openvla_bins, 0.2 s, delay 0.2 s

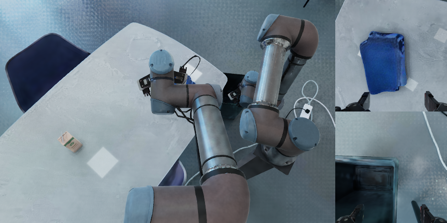R 462 -81 1558, 1 34 94, -8 94 -34, 87. L -16 -112 1017, 0 13 99, -20 97 -12, 88. Camera 1740, 0 -41 -91

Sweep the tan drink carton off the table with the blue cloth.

128 128 128 128 128 128 255 128 128 129 127 128 127 255
